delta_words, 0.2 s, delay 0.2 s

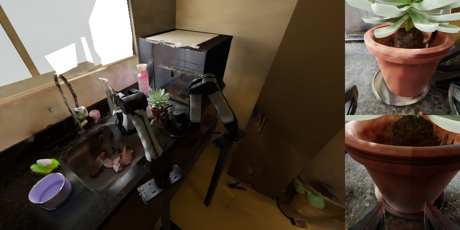R -52 625 765, -67 24 70, 72 -1 69, 44. L -150 596 754, 64 10 76, 77 -2 -64, 98. Camera 661, 0 62 79, 100 0 0

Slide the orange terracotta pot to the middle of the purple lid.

R left 6 away 14 cw 2 close 1 L right 0 tipaway 0 open 1
